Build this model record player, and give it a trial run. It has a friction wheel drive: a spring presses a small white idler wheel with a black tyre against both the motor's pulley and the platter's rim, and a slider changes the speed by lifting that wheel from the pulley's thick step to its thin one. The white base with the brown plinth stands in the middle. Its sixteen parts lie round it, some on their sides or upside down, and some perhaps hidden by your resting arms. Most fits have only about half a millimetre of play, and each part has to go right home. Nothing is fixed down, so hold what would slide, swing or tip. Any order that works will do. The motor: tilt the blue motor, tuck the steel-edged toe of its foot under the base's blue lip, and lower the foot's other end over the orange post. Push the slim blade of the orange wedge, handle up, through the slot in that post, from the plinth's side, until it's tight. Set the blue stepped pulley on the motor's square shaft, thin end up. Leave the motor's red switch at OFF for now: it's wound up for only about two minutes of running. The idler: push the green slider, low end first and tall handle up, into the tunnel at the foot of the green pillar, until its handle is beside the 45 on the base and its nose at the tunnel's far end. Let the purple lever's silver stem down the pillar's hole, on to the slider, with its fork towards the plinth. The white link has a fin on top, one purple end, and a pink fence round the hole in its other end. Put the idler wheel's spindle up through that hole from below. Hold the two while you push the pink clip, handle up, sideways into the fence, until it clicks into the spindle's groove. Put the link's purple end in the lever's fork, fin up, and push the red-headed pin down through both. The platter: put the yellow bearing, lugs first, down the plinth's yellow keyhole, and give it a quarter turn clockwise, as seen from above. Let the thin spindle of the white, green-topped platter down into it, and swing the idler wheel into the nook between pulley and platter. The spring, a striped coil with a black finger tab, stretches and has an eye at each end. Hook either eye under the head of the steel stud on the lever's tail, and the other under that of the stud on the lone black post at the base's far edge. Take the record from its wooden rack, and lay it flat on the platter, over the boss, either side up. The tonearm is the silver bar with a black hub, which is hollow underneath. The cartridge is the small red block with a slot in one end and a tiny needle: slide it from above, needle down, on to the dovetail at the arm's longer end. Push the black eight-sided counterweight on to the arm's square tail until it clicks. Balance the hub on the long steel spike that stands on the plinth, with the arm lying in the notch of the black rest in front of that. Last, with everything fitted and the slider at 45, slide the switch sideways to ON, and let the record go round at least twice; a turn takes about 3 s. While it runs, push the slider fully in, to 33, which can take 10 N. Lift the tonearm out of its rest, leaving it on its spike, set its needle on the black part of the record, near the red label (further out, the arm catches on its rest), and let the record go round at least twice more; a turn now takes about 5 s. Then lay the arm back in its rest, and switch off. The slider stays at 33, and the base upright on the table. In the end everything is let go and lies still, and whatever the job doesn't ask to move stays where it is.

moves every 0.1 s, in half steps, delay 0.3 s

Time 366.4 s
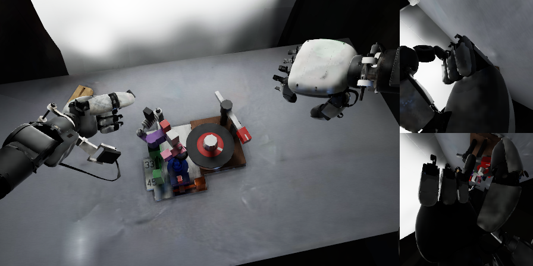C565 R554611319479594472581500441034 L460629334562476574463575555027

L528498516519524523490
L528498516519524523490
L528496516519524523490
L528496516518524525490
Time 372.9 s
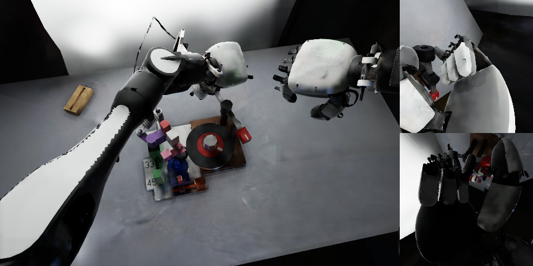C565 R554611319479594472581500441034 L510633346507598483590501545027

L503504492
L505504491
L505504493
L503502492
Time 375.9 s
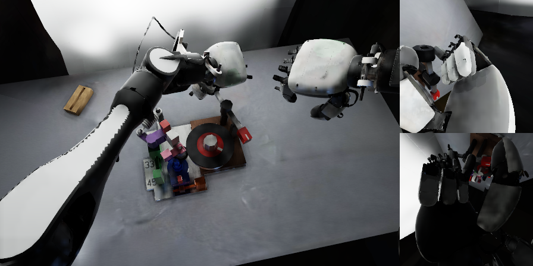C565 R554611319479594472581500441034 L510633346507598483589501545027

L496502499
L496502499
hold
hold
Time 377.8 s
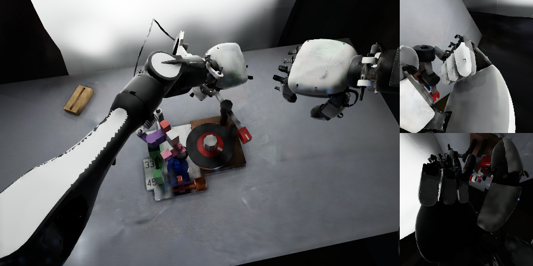C565 R554611319479594472581500441034 L510633345507599485589500546027

L501500496
L503500496
L503500496
L503500494
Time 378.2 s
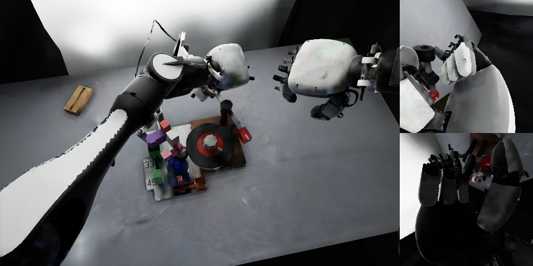C565 R554611319479594472581500441034 L511633345508599485589500546027

L503500494
L501502496
hold
hold
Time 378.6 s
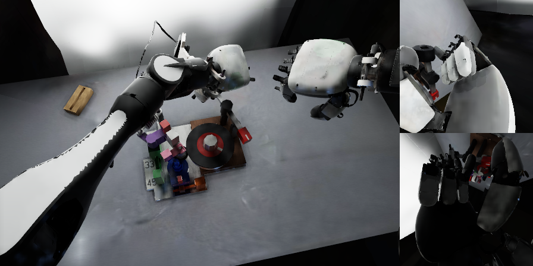C565 R554611319479594472581500441034 L511633344508599485589500546027

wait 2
L503498494
L506500489
L505500491
L508500489
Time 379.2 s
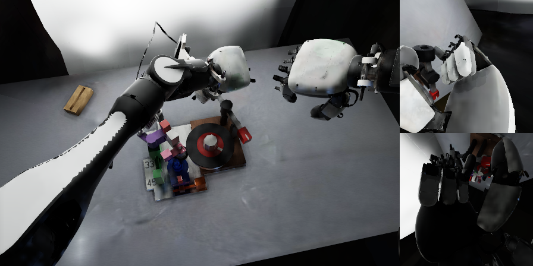C565 R554611319479594472581500441034 L511633343508599485589500546027

L508502485
L510502487
L510504485
L511504481
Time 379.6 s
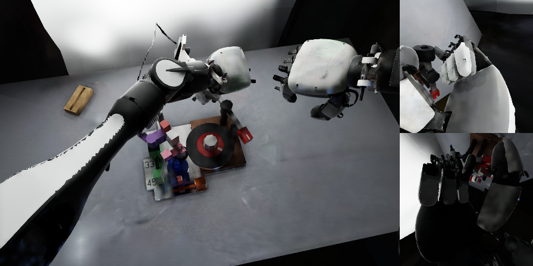C565 R554611319479594472581500441034 L511633343507599486588500547027

L511504483
L513506480
L515506478
L513506482
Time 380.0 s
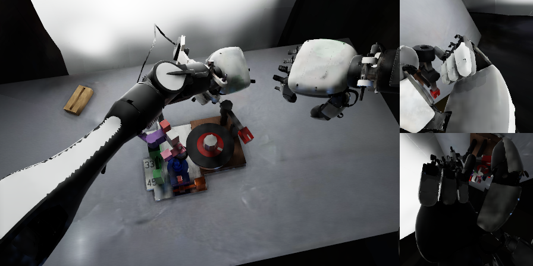C565 R554611319479594472581500441034 L511632342507599487588500548027

L508504485
L508504487
L508504489
L508502489
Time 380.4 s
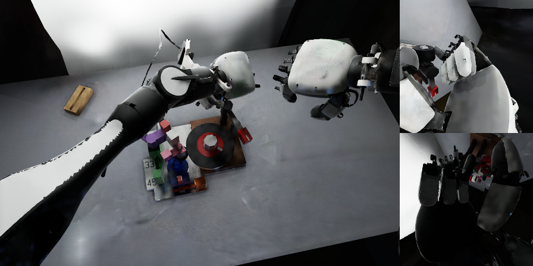C565 R554611319479594472581500441034 L513633339507599486588500547027

L508502489
L505502491
L505502495
L503502496
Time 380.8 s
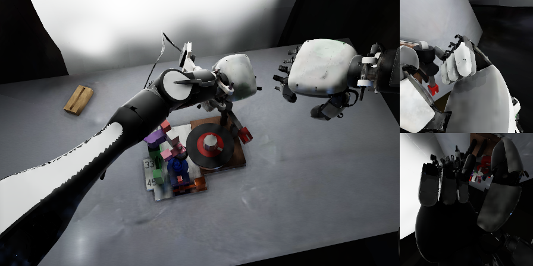C565 R554611319479594472581500441034 L514633338507599486588500547027

L503502496
L503502496
L503502496
L503502496
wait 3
L500502502
L499502506
L497502506500500500514
L497500504500500500513
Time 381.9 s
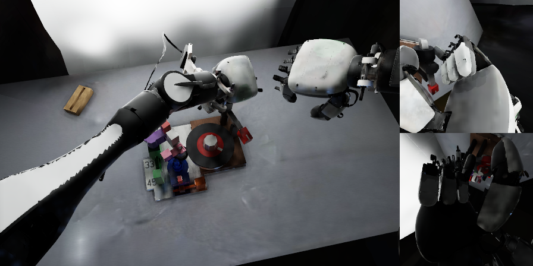C565 R554611319479594472581500441034 L514633337507599486589500547027

L498500502500498500511
L500500502500498500505
L497500504502500500505
L497498506
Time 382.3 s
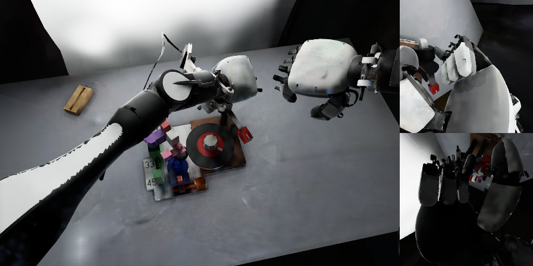C565 R554611319479594472581500441034 L514633337508599485589500546028

hold
hold
hold
hold
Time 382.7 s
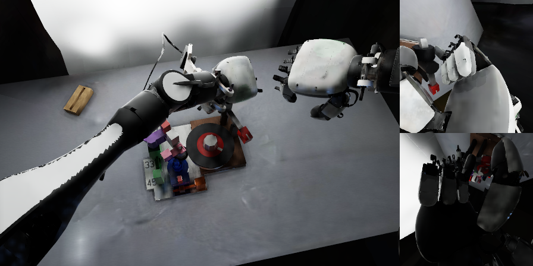C565 R554611319479594472581500441034 L515633337508599485589500546030

R511502494504514499500 L500480502
R520502487510530498500 L500460500
R527502484516534498500 L493438491504502501500
R531502482521530497500 L488422484506506499500
R526502488514522498500 L486438486504506499500
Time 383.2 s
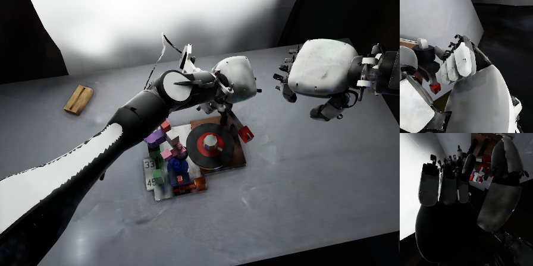C565 R554610319476594474577502436034 L514633337507598484588501547030

R526502488517514496500 L472462469504506501496
R526502486518514499500 L461478450506508501500
R528504478518516501500 L453484434506510501500
R534506477516508500500 L445490433506508503495
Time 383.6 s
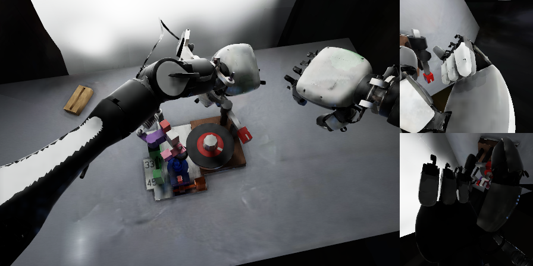C565 R558610316473596489563509423034 L513621334507599487590500544030

R534504479516502500500 L443496435506508503495
R537504481519494495500 L446502431504508503500
R530504488513494492500 L461504454
R528504488505490495500 L463504454502504502494
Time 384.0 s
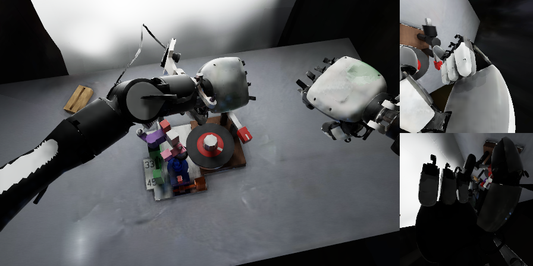C565 R561611313469595500556518419034 L507618325505599490592499539030

R526502488504482499500 L458504447506508503495
R534500489509476495500 L454508430504510503500
R533502493505486493500 L446518431504508503500
R521502497503496494500 L447522437504506503500
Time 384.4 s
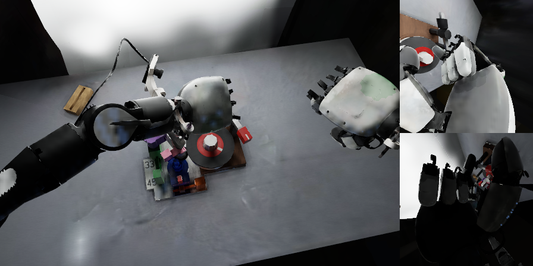C565 R565611310467594506560526425034 L499618314503600494594499534025

R506502499 L452524444502504502500
L462518456502504502500
L471522467
L479526477500502502500
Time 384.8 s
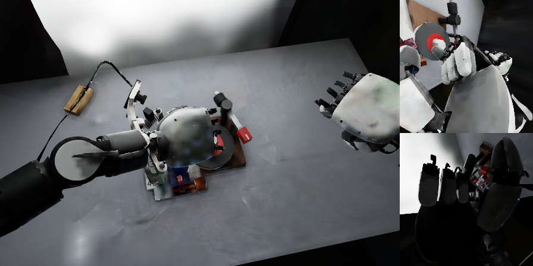C565 R569611309469595507567526430034 L491621303502600497596499527023

L485526481499502504500
L488522484
L492518487500502500500
L494516487
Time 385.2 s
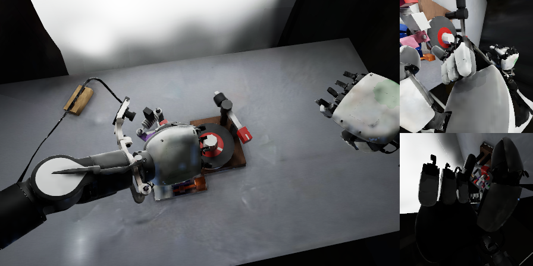C565 R569611309469595507567527430034 L487625298501600499597500525023

L492516489500502502500
L492516489
L494514489
L495508491
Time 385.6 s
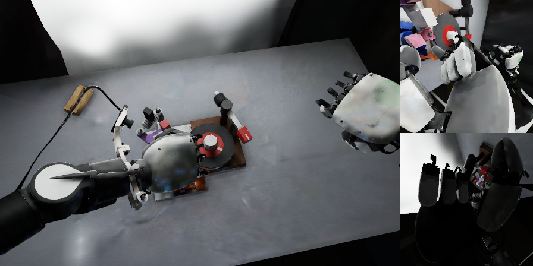C565 R569611309469595507567526430034 L485628296500600499597500524023

L499504494
hold
hold
hold
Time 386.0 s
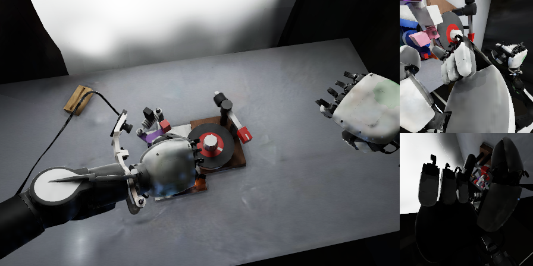C565 R569611309470595507567526430034 L484630295500600499597501523023

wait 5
L513522494502502500500
L526544488
L520542487
L522540485
L520536491
